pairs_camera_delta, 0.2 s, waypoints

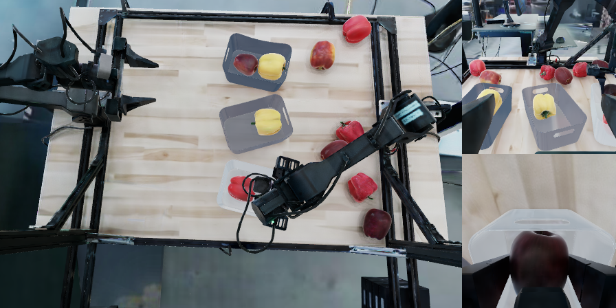R 120 112 881, -16 18 97, -24 95 -22, 59. L -183 -165 731, 99 6 15, -3 98 -21, 80. Camera 959, 0 -21 -98

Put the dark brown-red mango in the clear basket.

R: position x=+0 y=+2 z=+11 rotation rx=-0.3 ry=+0.2 rz=-0.1 grip=-41 | L: position x=+1 y=+0 z=+0 rotation rx=-0.2 ry=-0.2 rz=+0.1 grip=+1
